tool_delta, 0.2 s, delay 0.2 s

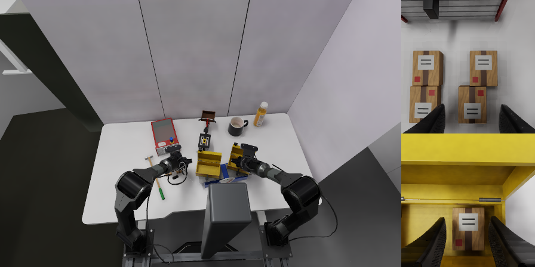R 229 980 461, 12 89 45, 96 1 -27, 40. L -121 1005 461, -10 93 34, 96 0 27, 50. Camera 1072, 0 84 55, 100 0 0

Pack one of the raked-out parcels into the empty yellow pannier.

R516500471499500502499 L500500500500500500501
